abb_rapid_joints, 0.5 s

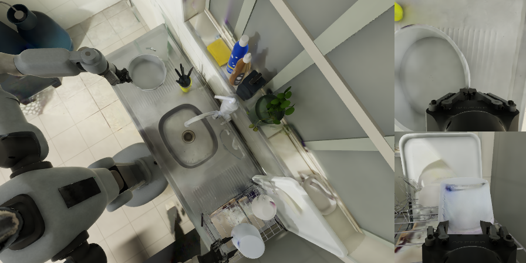R joints 57 -40 -117 103 60 11 -2, 417 -594 157, 97 -17 -19, -17 -99 0, 60. L joints 143 -2 -93 -111 0 28 66, 393 444 109, 21 2 -98, -97 -10 -22, 2. Camera 509 -86 1042, 6 8 -99, 85 -53 1
T_ROB_R: MoveAbsJ [57.3,-39.7,-116.9,103.2,59.7,10.8,-1.6], vmax, fine, tool0;
T_ROB_R: g_MoveTo 60.1;
T_ROB_L: MoveAbsJ [143.4,-1.9,-93.4,-111.0,0.0,28.4,66.2], vmax, fine, tool0;
T_ROB_L: g_MoveTo 2.4;

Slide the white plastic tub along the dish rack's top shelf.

T_ROB_R: MoveAbsJ [60.2,-37.7,-118.9,101.3,60.5,10.1,-0.7], vmax, fine, tool0;
T_ROB_R: g_MoveTo 59.8;
T_ROB_L: g_MoveTo 0.0;
